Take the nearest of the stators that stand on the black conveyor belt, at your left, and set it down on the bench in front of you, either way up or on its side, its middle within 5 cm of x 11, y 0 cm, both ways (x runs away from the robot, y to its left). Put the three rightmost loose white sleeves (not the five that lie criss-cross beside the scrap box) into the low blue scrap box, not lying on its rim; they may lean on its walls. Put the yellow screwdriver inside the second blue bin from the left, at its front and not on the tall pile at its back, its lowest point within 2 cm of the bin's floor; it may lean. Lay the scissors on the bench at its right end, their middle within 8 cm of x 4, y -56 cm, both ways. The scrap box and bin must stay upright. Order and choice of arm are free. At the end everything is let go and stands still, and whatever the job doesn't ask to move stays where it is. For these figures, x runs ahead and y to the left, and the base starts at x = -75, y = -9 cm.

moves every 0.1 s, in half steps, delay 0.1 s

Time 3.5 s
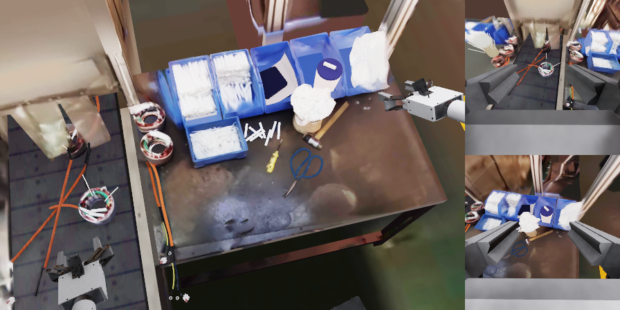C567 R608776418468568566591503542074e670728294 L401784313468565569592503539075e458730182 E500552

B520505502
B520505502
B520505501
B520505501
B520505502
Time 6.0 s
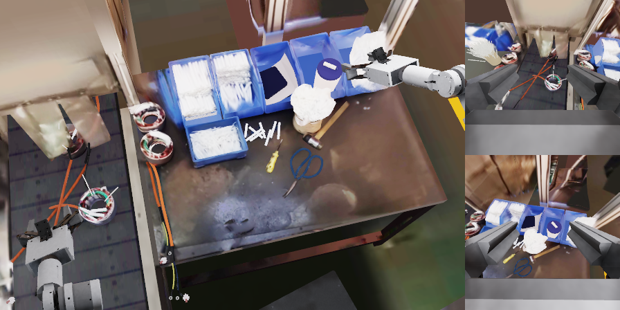C567 R586776443466568565590503543074e649728319 L380784334467565569591503541075e439730204 E500552

B519506502
B519506502
B520506502
B520505502
B520505502
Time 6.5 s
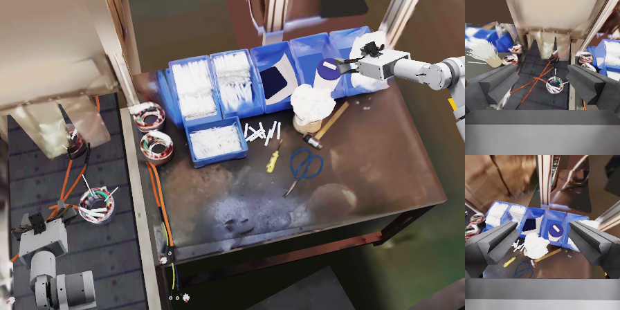C567 R581776447466568565590503544074e645728324 L376784338467565569591503541075e436730208 E500552

B520505501
B520505501
B520505502
B520505502
B520505502
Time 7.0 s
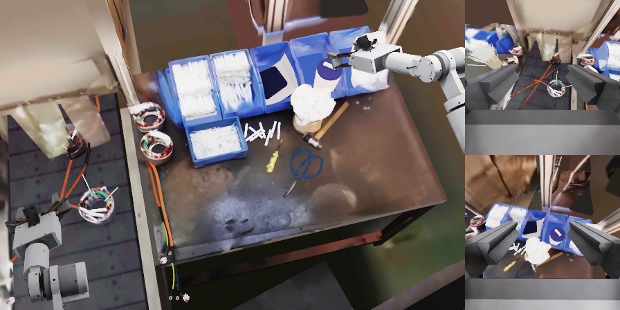C567 R576776452466568565590503544074e641728329 L372784342467565568591503542075e432730212 E500552

B520506502
B520506501
B520506501
B519505502
B519505502
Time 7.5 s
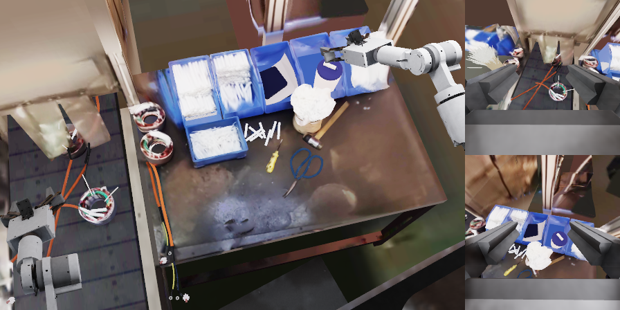C567 R572776457466568565590503544074e637728334 L368784346466565568591503542075e428730217 E500552

B519505502
B520505502
B520505501
B520505501
B515504501
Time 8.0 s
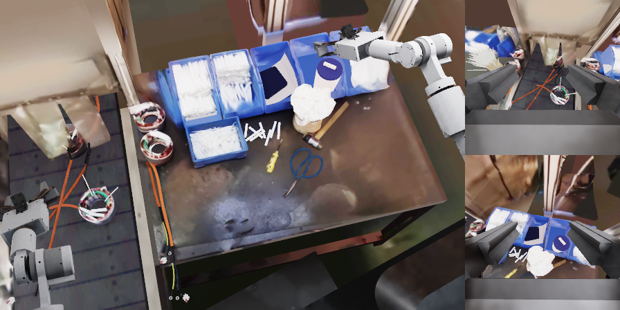C567 R567776462466568565589503545074e633728339 L364784350466565568591503542075e425730220 E500552

B510503501
B506502501
hold
hold
hold
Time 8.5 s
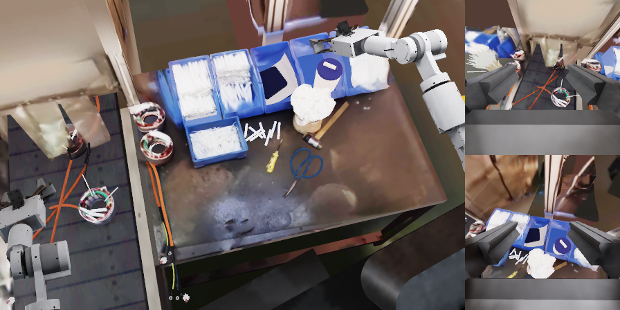C567 R566776463465568564589503545074e630728340 L362784351466565568591503542075e423730222 E500552

hold
R496516494497502501500e495500497
R487562471487506498500e483502489
R474618436478510496500e467502481
R460664397470512494500e454502470
R447684364467512490500e442500464
R442686335467510486500e436498462
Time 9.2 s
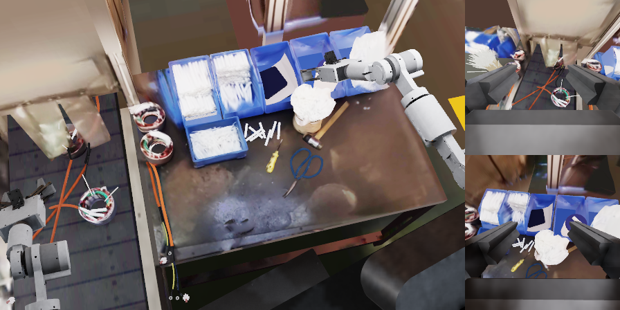C567 R559809443475582551594507534074e622729335 L362784351466565568591503542075e423730222 E500552

R439674313470506485500e433494460
R443650306472502484500e437492460
R451622312479498485500e441490462
R460590339485494486500e451490464
R471562374490494488500e463490475
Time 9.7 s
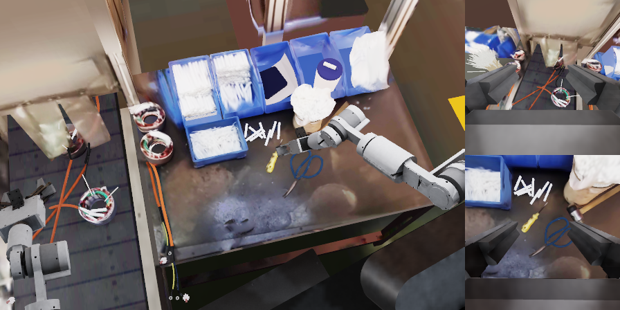C567 R546846395489594532595501530074e608727326 L362784351466565568590503542075e423730222 E500552

R481532426496496496500e479494483
R492510471e493498492
R499502493
hold
hold
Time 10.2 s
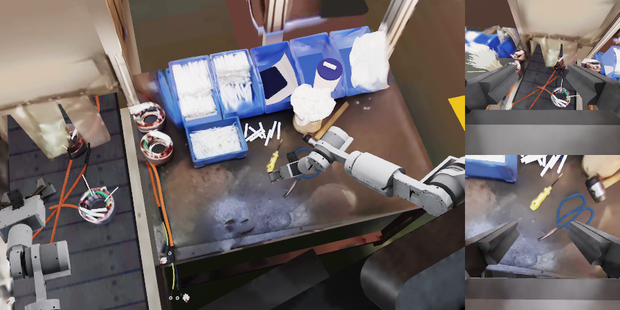C567 R543850386489595530595501532074e603726324 L362784351466565568590503542075e423730222 E500552

hold
R493508505503512499463
R486516511504522500463
R485510513503516499472
R485510513504516497491
R484516514505524498505
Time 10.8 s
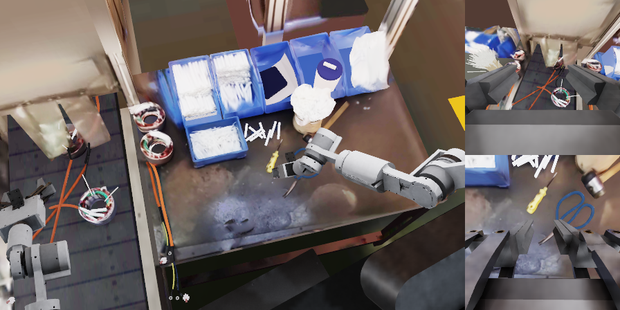C567 R542854388496594533599499515034e596723329 L362784351466565568591503542075e423730222 E500552

R482512513504518500500
R480510517505516498500
R484514514505522498500
R482516513504520500500e427478548 L500504500e496530500
R485516508504518500500e435484541 Le493530501
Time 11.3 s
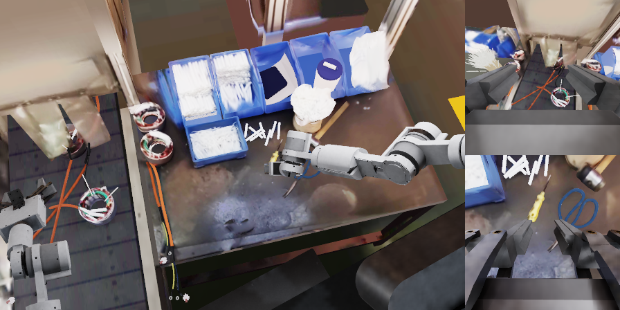C567 R539858389504593536600499493036e583721339 L362785352466565568591502542075e422735222 E500552

R482508518505514498500 L500492500
R486514511504516500500 L500492500
R488514505503516499500 L501492498
R492510503502508501500 L501488498
R493510505502508501500 L501486498
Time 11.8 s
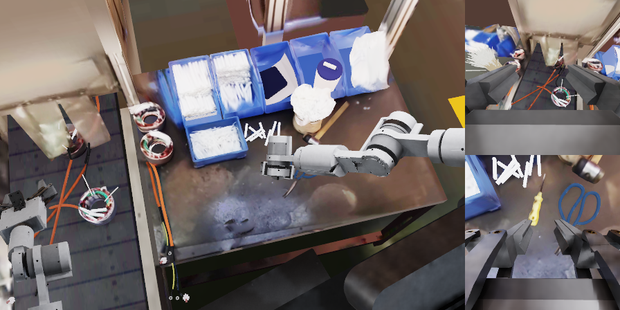C567 R534859394508591540598499481036e575723344 L362787351466565568590502543075e420744223 E500552

R496510504503512499500e486514502 L501484498
R494510504503510499500e480516504 L502488501
R488508505502508501500 L500490500
R491508504502510501500 L501488498
R494508504502508501500 L501490498
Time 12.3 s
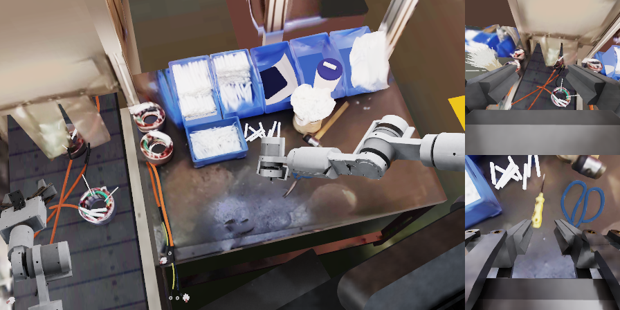C567 R534862394513591540596499472036e573727344 L362786351466565568590502543075e419749224 E500552

R495508502500508500500 L502490501
R496504503 L500488500
R496506504503504499500e496518496 L500492500
R496506503503506499500 L501492498
R494508504502508501500 L500494500
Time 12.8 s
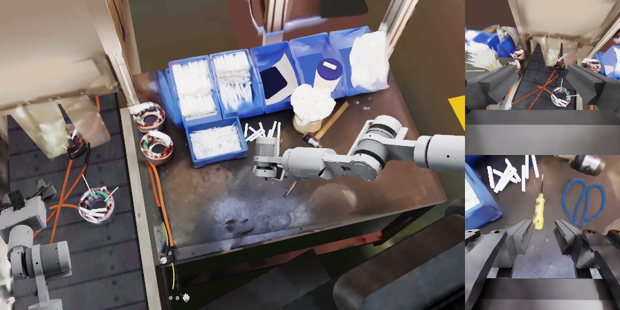C567 R533863395515590541594499467036e570730344 L362785351466565568590502543075e417754225 E500552

R494508504500508500500 L500494500
R495508502500508500500 L500494500
R494508504502508501500 L500494500
R496506504503506499500e496526496 L501492498
R494508504503506499500e490512497 L500494500
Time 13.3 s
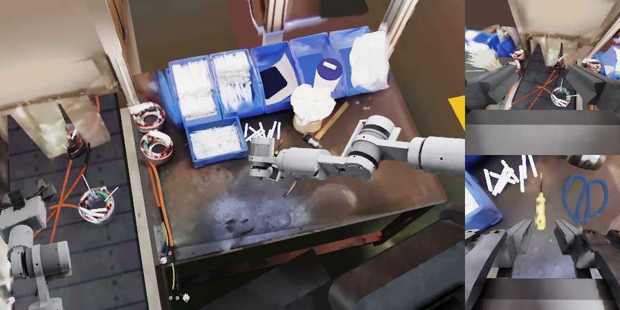C567 R530864396517590541592501460036e568733345 L362785351466565568590502543075e416759227 E500552

R497506501 L500494500
L500492500e499496502
L501490498e500492500
L501490498
L500494500
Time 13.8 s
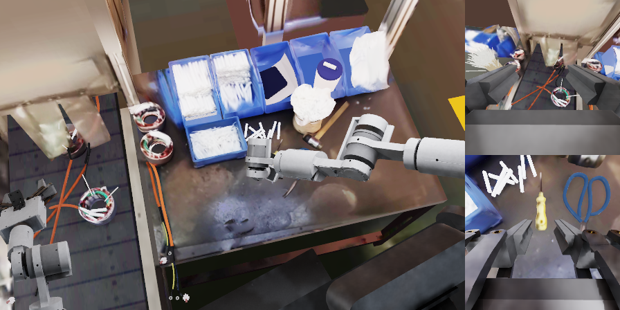C567 R531865396518589541591500458036e567734345 L362785351466565568590502543075e415761228 E500552

hold
hold
hold
hold
R504504511
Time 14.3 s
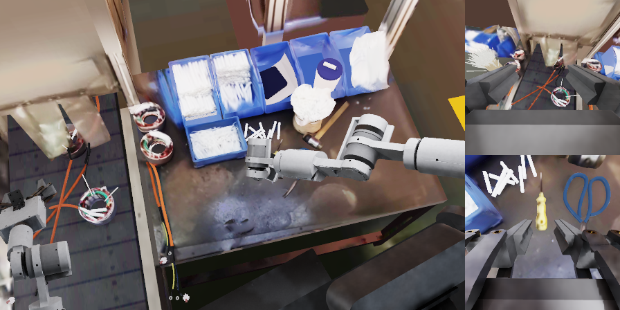C567 R531865396518589541591500458036e567734345 L362785351466565568590502543075e415761228 E500552

R508510520
R508512520
R510516525500498500500
R510516525
R506510514e506516505
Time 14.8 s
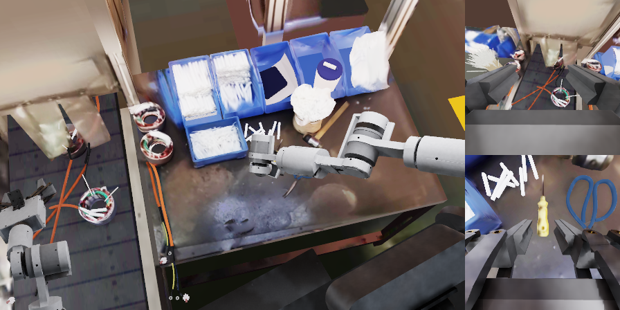C567 R532868401517590541591501459036e568736347 L362785351466565568590502543075e414762228 E500552

R504514511
R506520514
R507524517
R509524518
R507520517 L500496500
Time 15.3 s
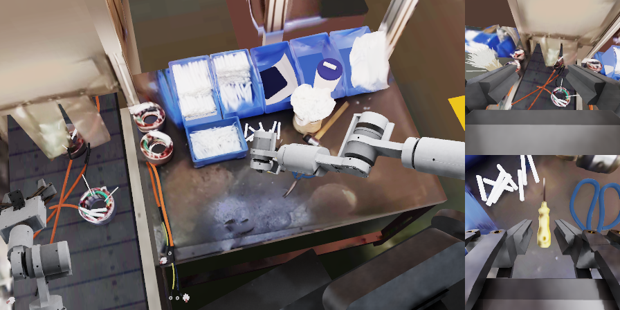C567 R533872405517589542591501460036e569741349 L362785351466565568590502543075e413766230 E500552

R504516511e504520502 L500494500
R501514507 L499494497
R503514504 L498494499
R503508504 L500494500
R499504502499500497463e501510498 L500494500
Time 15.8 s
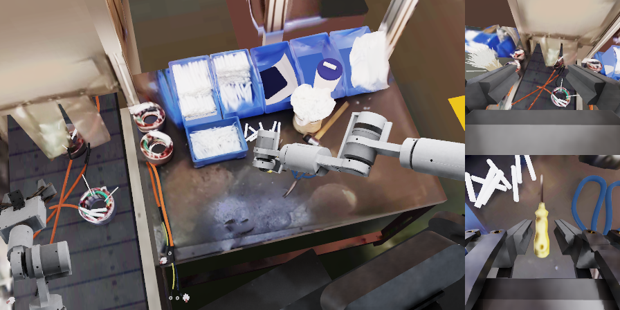C567 R535875407517589541591501459036e570743350 L362785351466565568590503543075e412768231 E500552

R499504502500498500463
R500502500500500500474
R500502500500500500482
R500502500500500500482
R500500500500500500482
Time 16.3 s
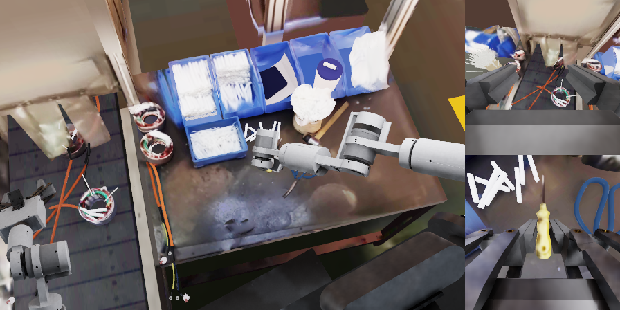C567 R535875408517589541592501460019e571746350 L362784351466565568590503542075e412769232 E500552

R500494500
R500490500
R496462509500494500490
R496440516500490500490
R485444535504480502490e560534519
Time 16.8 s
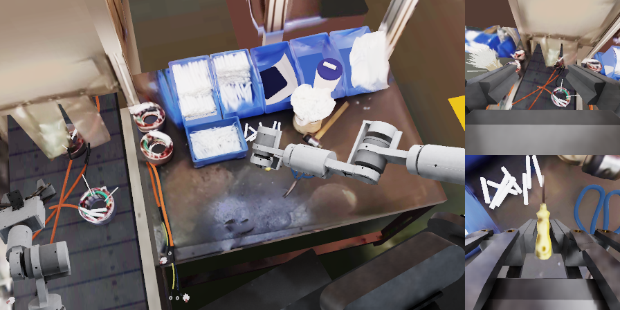C567 R532867409515589542594501465019e580752350 L362784351466565568590503543075e412769232 E500552

R472454551504470500490e543514535
R467456557504466500490
R461454559505468503490
R464456558505468503490
R464456558506466501490
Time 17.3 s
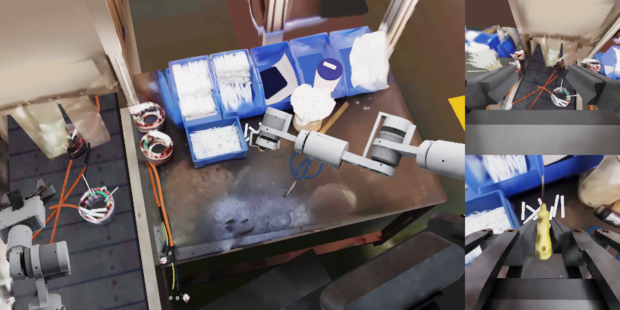C567 R523854424501587549600502494019e590756356 L362784351466565568590503543075e412769232 E500552

R464454558504466500490
R464454558504468502490
R464456558504468502490
R463454560505466503490
R467458553505472503490
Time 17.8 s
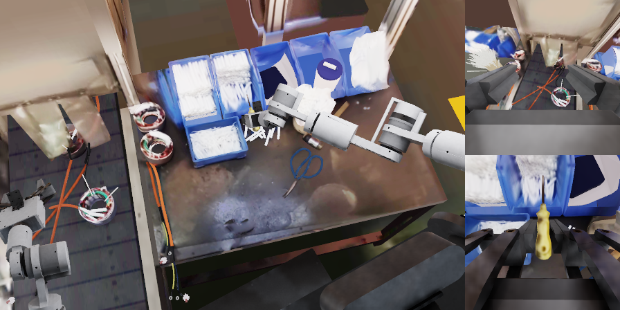C567 R514843438485586549596502527019e595755365 L362784351466565568590503543075e412769232 E500552

R473464545504476502490
R484480523502486501490
R497496510
hold
hold
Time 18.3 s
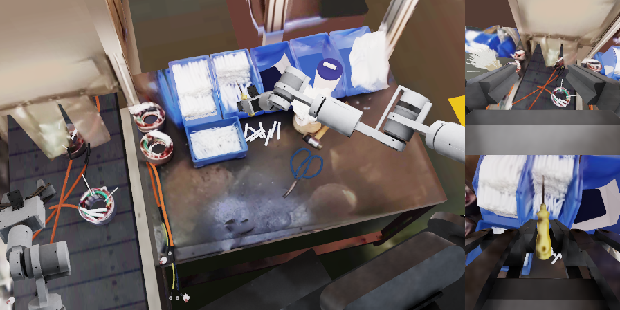C567 R511838445479584549593501538019e597753370 L362784351466565568590503543075e412769232 E500552

hold
R495508506500496500490
R494516517500492500490
R495520520502490501490
R495520520502490501490
R495520520502490501490
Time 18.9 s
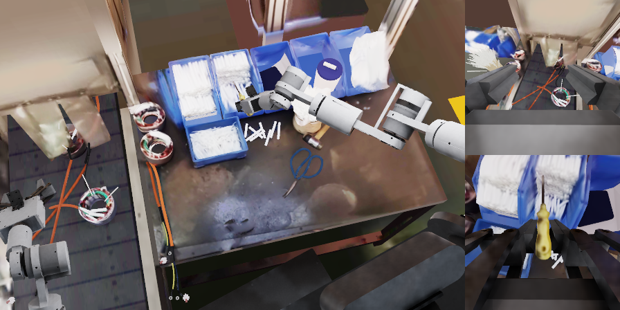C567 R509842447475584548590502544019e596752371 L362784351466565568590503543075e412769232 E500552

R492518521502490501490
R495514515500492500490
R494514517500492500490
R495518520502490501490
R494518521502490501490
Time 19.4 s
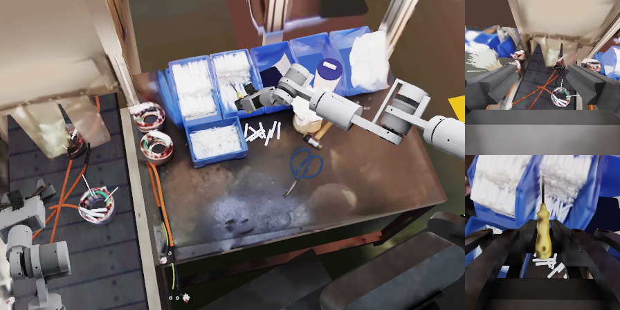C567 R507846452470584546585501552019e594749374 L362784351466565568590503543075e412769232 E500552

R494518521502490501490
R492518521501490503490
R492520521499490502490
R492518521500492500490
R492508512
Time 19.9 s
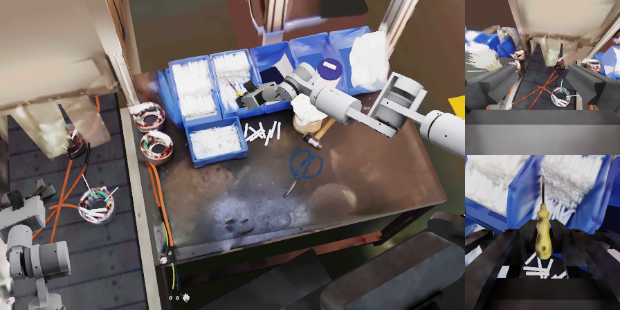C567 R507852458466583544580500561019e590745376 L362784351466565568590503543075e411769232 E500552

R492510512501496503490
R495518515502492501490
R491518518501494503490
R493524519502490501490
R496526521500492500490
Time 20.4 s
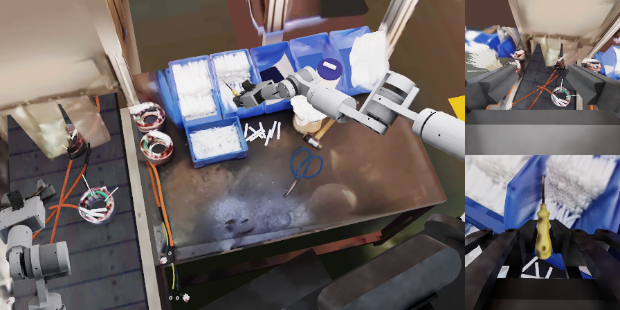C567 R505856461463582542575500567019e584744378 L362785351466565568590503543075e410773234 E500552

R495526518499492502490
R493522519501492503490e468492515 L500492500e483524525
R497520514502494501490e466484510 L501488498e487514521
R496514509 L501484498
R496524504 L500484500
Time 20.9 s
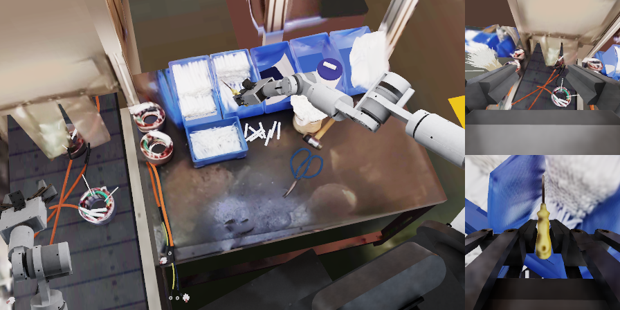C567 R504860465459582541571500571019e582749381 L362786351466565568591503542075e407781239 E500552

R498530504 L500488500
R498532504500498500490 L501492498
R498532504 L501492498
R499532502500498500490 L500490500
R500528504 L500488500
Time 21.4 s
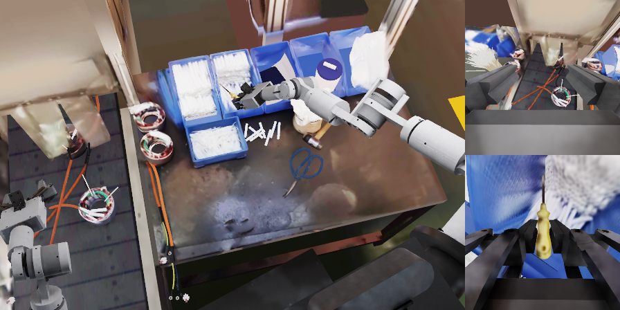C567 R503869465459582540570500572019e582756381 L362786351466565568591503542075e403786245 E500552

R501524503 L501486498
R500520500 L501488498
R500510500500498500514 L501488498
R499504502500498500514 L498488499
R499500502500500500513 L500490500
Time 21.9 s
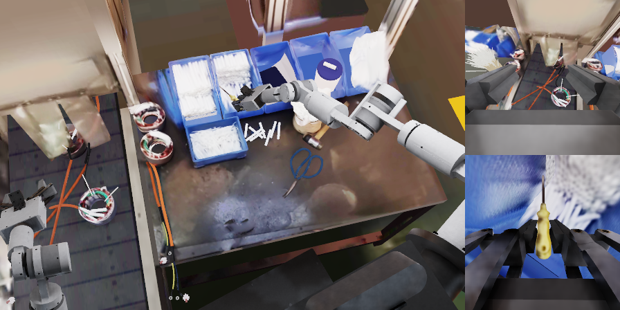C567 R504872466458582540569500573026e582760382 L362785351466565568591503542075e401789248 E500552

R500500500500502500506e507510499 L501494498
Re512514499 L501496498
hold
hold
R500494500
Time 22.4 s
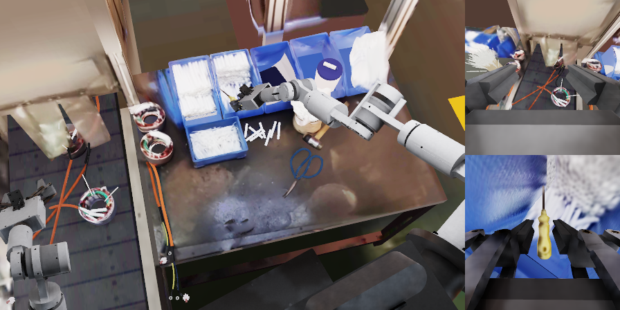C567 R503871466458582540569499573030e585762382 L362784351466565568591503542075e401788249 E500552

R498488499
R504460497
R507432495
R526420480
R538420461
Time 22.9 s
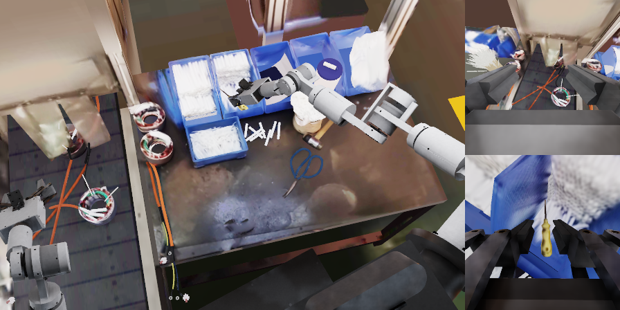C567 R502857463457581540569501573030e596770382 L362784351466565568591503542075e401788249 E500552

R542436456
R539446459e556536483
R526472480e528522485
R513494497
R506500505
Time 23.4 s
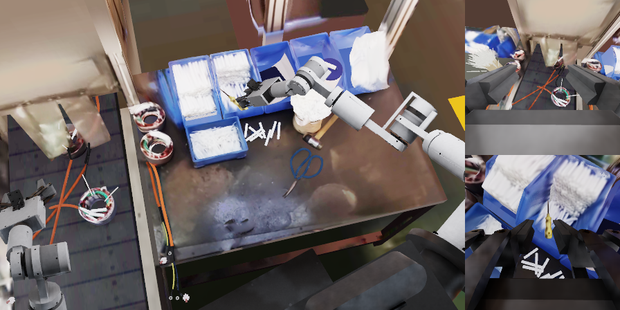C567 R508846455458582539568500573030e609777381 L362784351466565568591503542075e401788249 E500552

R506500505
R506498505
R504498504
R503500504
hold
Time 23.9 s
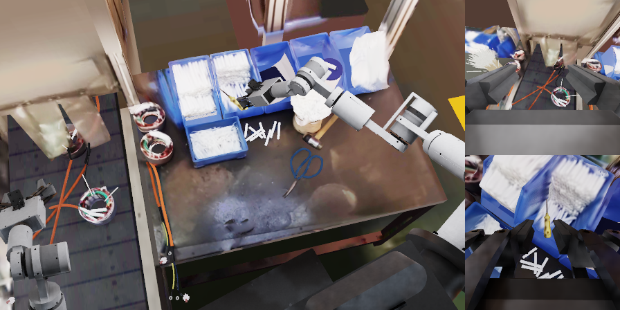C567 R509846455458582540569499573030e609777380 L362784351466565568591503542075e401788249 E500552

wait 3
R503504499497502501500e497500501
R507510495491512500500e492500498
R514522489482524500500e479498496
R521530481476532499500e472496493
R524536470471540499500e467496490
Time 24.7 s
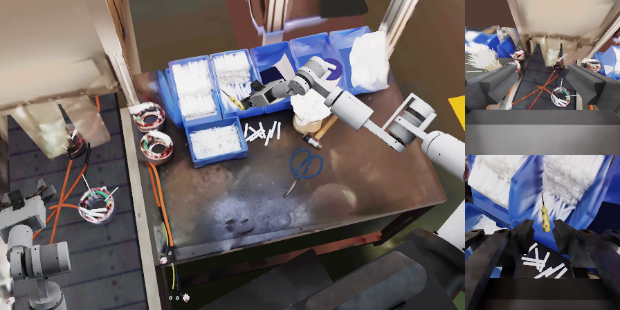C567 R513851453465586536580507560030e606776379 L362784351466565568591503542075e401788249 E500552

R530542459468548497500e462494487
R531544446464552495500e456492485
R531542435463554493500e454490486
R533538425465554489500e456490485
R531532420468552488500e459490484
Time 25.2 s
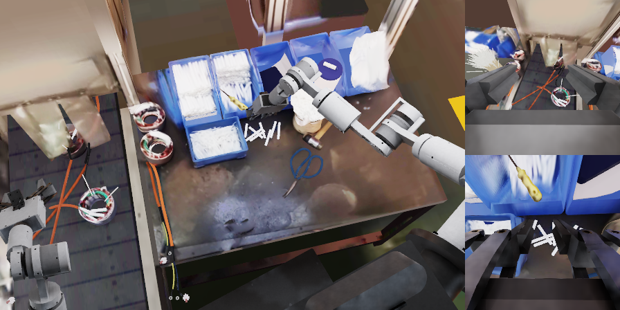C567 R522861439484597520598514509030e596774376 L362784351466565568591503542075e401788249 E500552

R528528418471548487500e462490483
R523522422475542487500e464490487
R521514432479536487500e471492487
R515510447485526490500e478492491
R507504468492514494500e487496496
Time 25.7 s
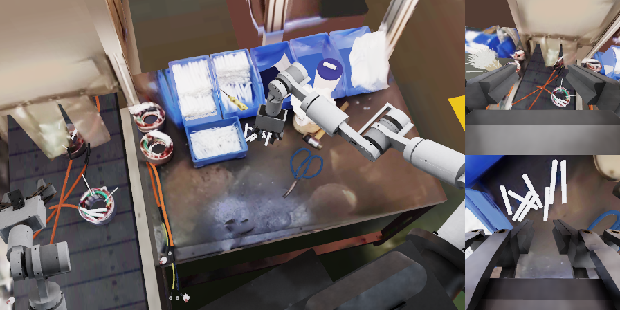C567 R528866421499600502595502470030e589772373 L362784351466565568591503542075e401788249 E500552

R502502487e494498499
hold
hold
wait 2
R501510507500500500494
R503520517500500500494
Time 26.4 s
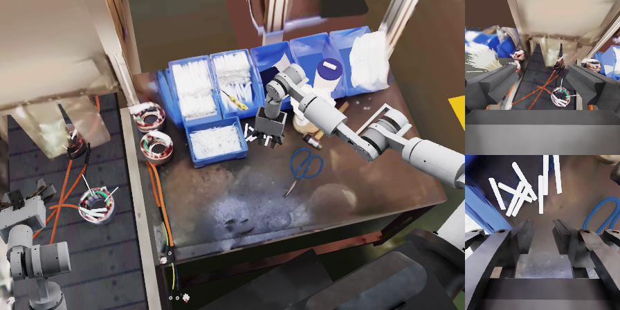C567 R529867419500600501595500468030e587771373 L362784351466565568591503542075e401788249 E500552

R502522519500498500495
R501518516
R500522513
R499526511
R500526509
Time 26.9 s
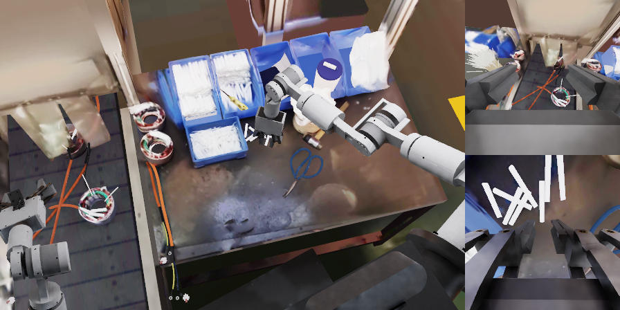C567 R529873423500600501595500469025e585768375 L362784351466565568591503542075e401788249 E500552

R499520506
R498514504
R499514502
R500512500
R500508500
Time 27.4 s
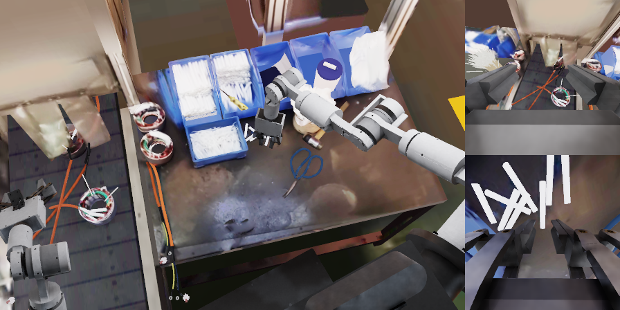C567 R529878424500600501595500469025e583765377 L362784351466565568591503542075e401788249 E500552

R500504500
hold
R498502499500500500481
R498500499500500500481
R500500500500500500488
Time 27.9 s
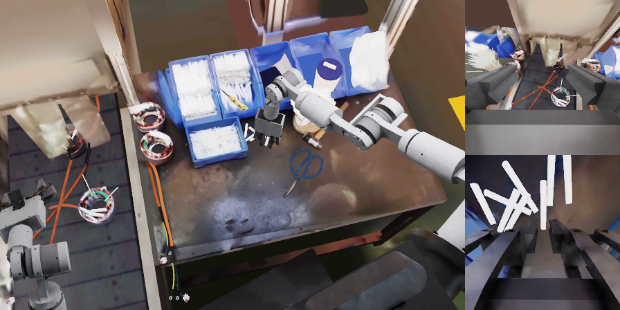C567 R529878424500600501595500468004e583765377 L362784351466565568591503542075e401788249 E500552

hold
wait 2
R500496500
R500490500
R492462498504494502500
R484438496506490505500
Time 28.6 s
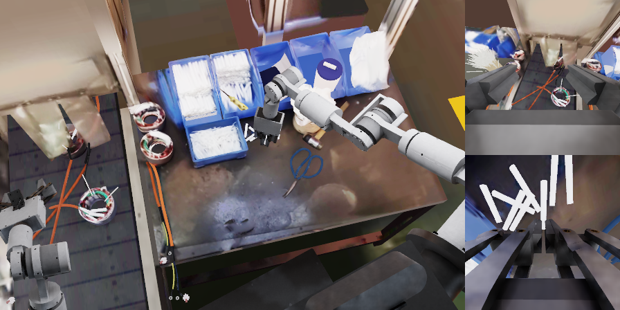C567 R527873424499600502595502470004e584767375 L362784351466565568591503542075e401788249 E500552

R472444493513482511500
R464462487517474511500
R462470483519472512500e522544455
R460466487518472513500
R460468487518474513500
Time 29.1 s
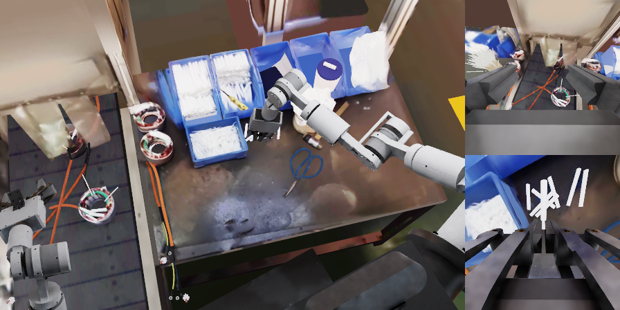C567 R518860422487598516599515493004e591778367 L362784351466565568591503542075e401788249 E500552

R459466488518474513500
R458466486518472513500
R459466488518472513500
R465472489517476511500
R469474491513480509500
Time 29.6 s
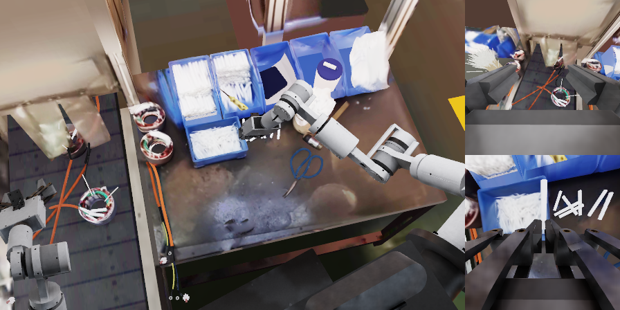C567 R507851419470592526595525521004e597784361 L362784351466565568591503542075e401788249 E500552

R483486494506488505500
R495498497
hold
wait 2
R494510499
R487520496
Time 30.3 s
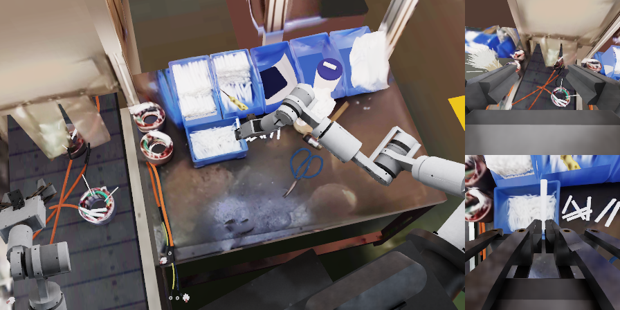C567 R505850419467590527593526527004e598785360 L362784351466565568591503542075e401788249 E500552

R483522494
R481522493
R482522495
R482522495
R484518496
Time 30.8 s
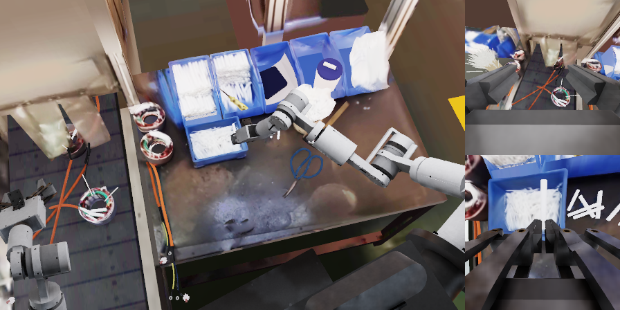C567 R501857417467591526593526527004e596785359 L362784351466565568591503542075e401788249 E500552

R488522496
R492526498
R493528496
R492528498
R492528498
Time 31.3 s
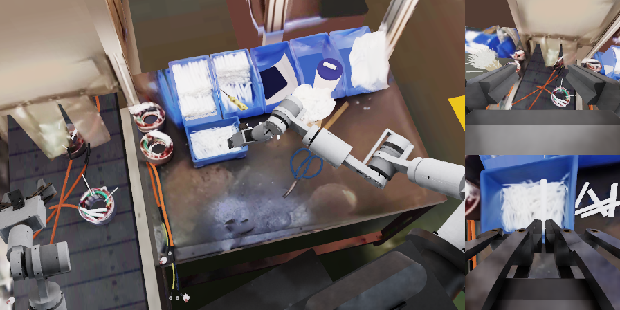C567 R499863416467591526593526527004e594784358 L362784351466565568591503542075e401788249 E500552

R492528498
R495520497
R498508499500500500513
R500500500500500500513
R500500500500500500510
